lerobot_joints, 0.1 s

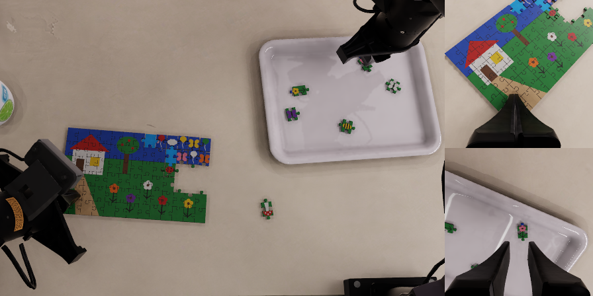R joints 4 118 -74 1 53 -28, 374 -283 56, 1 1 -100, 48 -88 0, 21. L joints -50 84 -8 1 -14 -1, 150 136 15, 33 -41 -85, -74 -67 3, 0. Camera -6 4 836, 28 -9 -96, 2 -100 9
{"right_j1.pos": 3.6, "right_j2.pos": 118.5, "right_j3.pos": -73.6, "right_j4.pos": 0.6, "right_j5.pos": 52.9, "right_j6.pos": -27.5, "right_grip.pos": 21, "left_j1.pos": -49.9, "left_j2.pos": 84.2, "left_j3.pos": -7.5, "left_j4.pos": 1.4, "left_j5.pos": -13.5, "left_j6.pos": -1.4, "left_grip.pos": 0}

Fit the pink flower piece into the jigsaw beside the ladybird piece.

{"right_j1.pos": 3.1, "right_j2.pos": 120.2, "right_j3.pos": -73.7, "right_j4.pos": -0.5, "right_j5.pos": 51.9, "right_j6.pos": -28.7, "right_grip.pos": 20, "left_j1.pos": -49.9, "left_j2.pos": 84.4, "left_j3.pos": -7.3, "left_j4.pos": 0.7, "left_j5.pos": -12.5, "left_j6.pos": -0.9, "left_grip.pos": 0}
